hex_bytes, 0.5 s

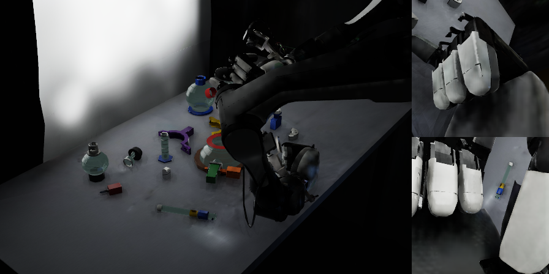R 28 501 1110, -86 48 17, 25 11 96, 32, tips 43 102 69, 46 45 74, 27 74 5, 40 74 -9, 51 73 -27. L 159 715 1075, -34 72 60, 82 -8 56, 8, tips 36 -90 66, 34 -54 67, 12 -75 5, 24 -76 -10, 38 -77 -26. Camera 737, 0 51 86, 100 0 0

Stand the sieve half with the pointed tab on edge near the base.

8008008008008008009C08008008008008008008008008008008008008008008007E380681F7EF8007DDFFF800800800800800800800800800800800800800800800
